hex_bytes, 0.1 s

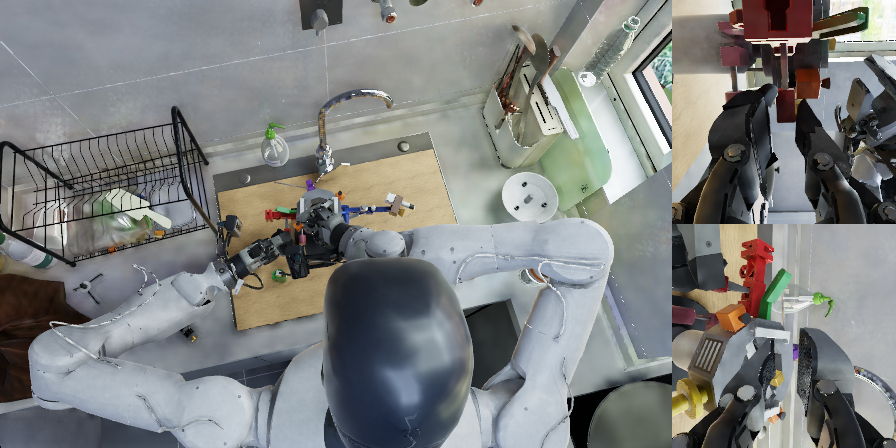R -80 981 351, -68 51 54, -15 -81 57, 15. L -130 1058 327, 84 -1 54, 0 -100 0, 12. Camera 1243, -1 95 32, 100 1 0

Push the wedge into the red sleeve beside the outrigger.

800800800800800800DF681380080A800800800FFF
